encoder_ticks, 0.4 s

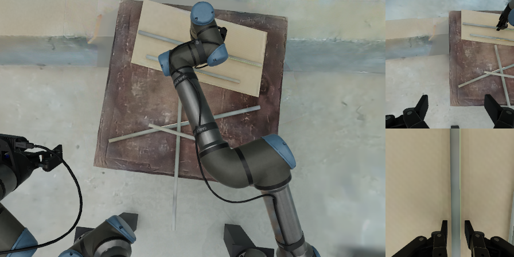R joints -63 -157 -32 -79 90 127, 848 -19 23, 1 0 -100, -98 17 -1, 30. L joints -47 -54 -111 -86 71 41, 376 357 422, 47 -3 -88, -2 -100 3, 88. Camera 366 -53 1231, 12 2 -99, 11 -99 -1
1335,262,1686,1147,3073,3494,30,1515,1433,789,1070,2860,2511,88

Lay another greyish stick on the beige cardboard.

1336,279,1697,1120,3074,3495,30,1515,1433,789,1070,2860,2511,88
